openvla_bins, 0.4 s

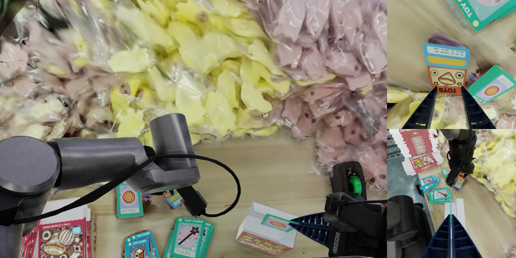R 179 164 627, -70 6 71, 33 -86 39, 1. L -73 119 886, -12 30 95, -72 63 -29, 41. Camera 906, 0 -41 -91

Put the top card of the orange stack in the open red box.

128 128 128 128 128 128 0 128 129 131 128 128 128 100
